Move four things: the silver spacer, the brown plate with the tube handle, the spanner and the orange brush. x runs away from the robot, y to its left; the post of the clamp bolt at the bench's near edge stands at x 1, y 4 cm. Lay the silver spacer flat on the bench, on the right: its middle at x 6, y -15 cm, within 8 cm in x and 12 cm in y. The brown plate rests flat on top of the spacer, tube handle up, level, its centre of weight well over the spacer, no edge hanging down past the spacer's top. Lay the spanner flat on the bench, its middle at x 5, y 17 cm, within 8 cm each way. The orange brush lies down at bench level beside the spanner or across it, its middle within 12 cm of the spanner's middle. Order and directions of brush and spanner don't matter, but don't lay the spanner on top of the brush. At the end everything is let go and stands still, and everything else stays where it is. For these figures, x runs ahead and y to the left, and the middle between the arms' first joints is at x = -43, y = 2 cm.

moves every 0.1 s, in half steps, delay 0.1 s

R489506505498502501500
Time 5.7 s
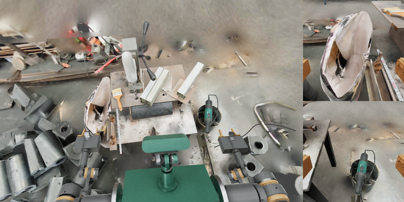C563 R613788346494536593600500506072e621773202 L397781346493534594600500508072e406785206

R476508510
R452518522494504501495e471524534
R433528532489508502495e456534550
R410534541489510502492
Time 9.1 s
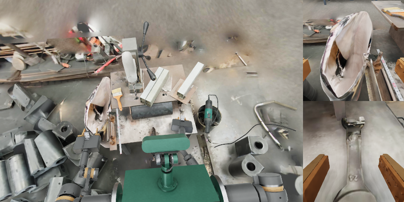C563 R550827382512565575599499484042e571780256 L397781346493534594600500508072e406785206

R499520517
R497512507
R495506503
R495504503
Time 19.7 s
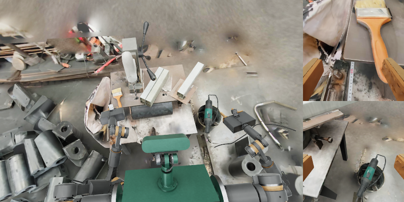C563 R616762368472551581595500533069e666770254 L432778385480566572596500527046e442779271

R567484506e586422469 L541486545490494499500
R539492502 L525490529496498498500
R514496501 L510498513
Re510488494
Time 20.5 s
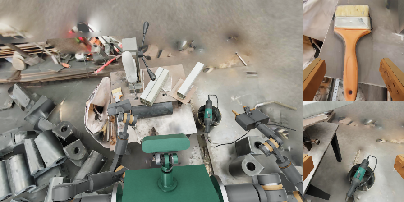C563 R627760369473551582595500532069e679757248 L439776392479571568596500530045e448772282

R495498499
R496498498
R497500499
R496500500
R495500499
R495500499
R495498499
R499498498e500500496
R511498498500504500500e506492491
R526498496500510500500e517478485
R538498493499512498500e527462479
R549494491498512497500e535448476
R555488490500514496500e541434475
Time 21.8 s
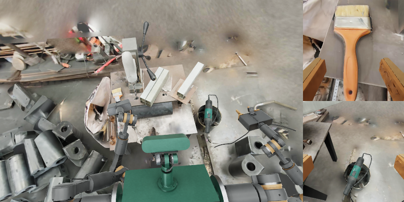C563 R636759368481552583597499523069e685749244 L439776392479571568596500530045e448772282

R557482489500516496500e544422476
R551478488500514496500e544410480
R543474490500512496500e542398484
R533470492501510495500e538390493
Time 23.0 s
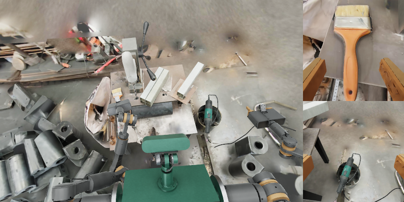C563 R637745365487554583599499517069e698680252 L439776392479571568596500530045e448772282

R436520483485486502500e475422559
R435526478485486502500e473432563
R441528475485488502500e472444557
R449526477485490502500e474456549
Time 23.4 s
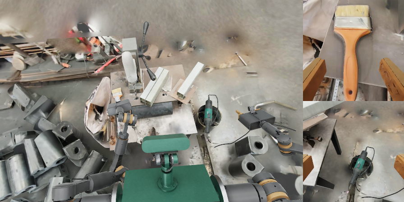C563 R624750361478563575597503526069e692665264 L439776392479571568596500530045e448772282

R459524478488490503500e477468540
R471518483492492502500e483478527
R484512489496496500500e492490517
R494504494e497498507
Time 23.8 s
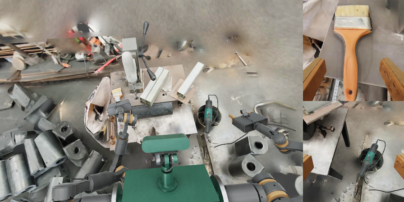C563 R617753358472567569595507531069e689659271 L439776392479571568596500530045e448772282

hold
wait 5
L496508509
L493518516
L485536530498498501500
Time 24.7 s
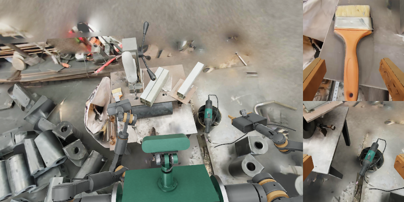C563 R616753358472567569595506532069e688659272 L438778393479571568595500530045e446772283

L479550546499496503500
L482546539
L488542526
L492530514
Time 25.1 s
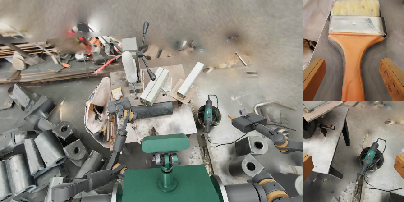C563 R616753358472567569595506532069e688659272 L434788401477570567595501531045e443772285

L496520505
L498512501
L500508500
L500504500500500500460
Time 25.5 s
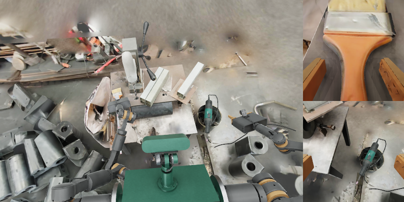C563 R616753358472567569595506532069e688659272 L434791402477570567595501531045e441773285

L500502500500500500460
L500500500500500500466
L500500500500500500474
L500500500499500498474
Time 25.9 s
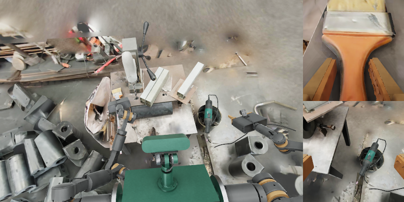C563 R616753358472567569595506532069e688659272 L434791403477570568595501532026e441773285

L500500500500500500474
L501492495
L504484491
L507468484
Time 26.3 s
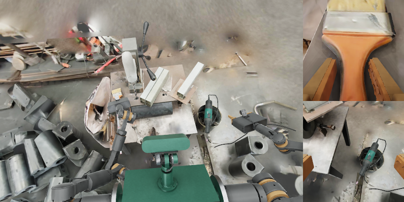C563 R616753358472567569595506532069e688659272 L434790401477570567595501532026e442772285

L508452479
L507462484
L505476490
L504490495e515494498
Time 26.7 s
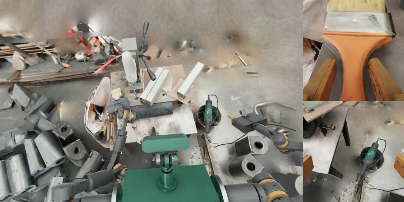C563 R616753358472567569595506532069e688659272 L435782398477570567595501532026e445772284

Le512494500
hold
hold
hold
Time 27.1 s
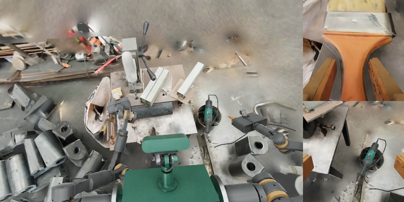C563 R616753358472567569595506532069e688659272 L436781398477570567595501532026e446772283

L502500487
L504500476500502500490
L508506448499506498490
L513508424499510498490
L516512404500512500490
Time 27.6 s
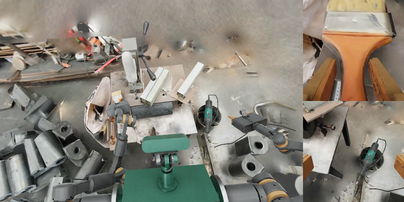C563 R616753358472567569595506532069e688659272 L437782387480570568596500528027e447775275

L520512390500514500490
L519520385497514499490
L520524387499514498490
L517552408499512498490
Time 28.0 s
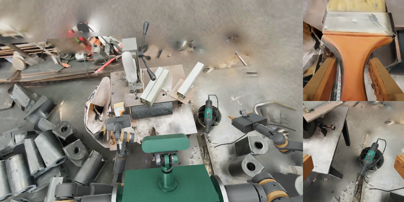C563 R616753358472567569595506532069e688659272 L441784364487570570598500517027e447782255

L514578426497510499490
L506592456
L501600483
L499600494
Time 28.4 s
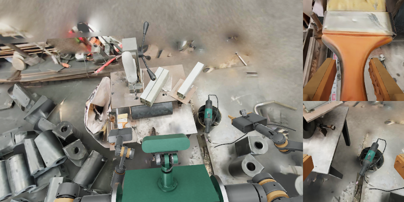C563 R616753358472567569595506532069e688659272 L443802355491570571599500513027e441787237

L497598499
L497596502
L496592505
L497574502
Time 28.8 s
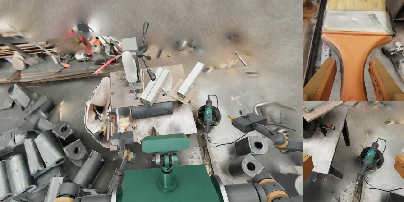C563 R616753358472567569595506532069e688659272 L443822356491570570599500512027e435788231

L497554499
L499536498
L499522498
L500510500500500500514
